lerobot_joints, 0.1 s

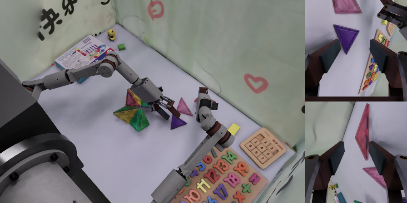R joints 111 -96 -88 -87 21 70 54, 591 -130 44, 60 42 -68, -56 -38 -73, 44. L joints -95 -101 138 -102 -16 70 -66, 449 -102 47, 22 -70 -68, 20 -65 73, 53. Camera 55 -378 892, 39 37 -84, 68 -73 -1
{"right_j1.pos": 111.3, "right_j2.pos": -95.9, "right_j3.pos": -87.8, "right_j4.pos": -87.4, "right_j5.pos": 21.0, "right_j6.pos": 70.0, "right_j7.pos": 53.5, "right_grip.pos": 57, "left_j1.pos": -95.3, "left_j2.pos": -100.6, "left_j3.pos": 138.4, "left_j4.pos": -102.2, "left_j5.pos": -16.0, "left_j6.pos": 70.4, "left_j7.pos": -65.7, "left_grip.pos": 68}

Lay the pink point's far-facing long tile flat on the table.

{"right_j1.pos": 111.1, "right_j2.pos": -95.8, "right_j3.pos": -87.7, "right_j4.pos": -87.7, "right_j5.pos": 21.1, "right_j6.pos": 70.2, "right_j7.pos": 53.6, "right_grip.pos": 58, "left_j1.pos": -95.3, "left_j2.pos": -100.3, "left_j3.pos": 138.4, "left_j4.pos": -102.7, "left_j5.pos": -16.1, "left_j6.pos": 70.8, "left_j7.pos": -65.8, "left_grip.pos": 69}
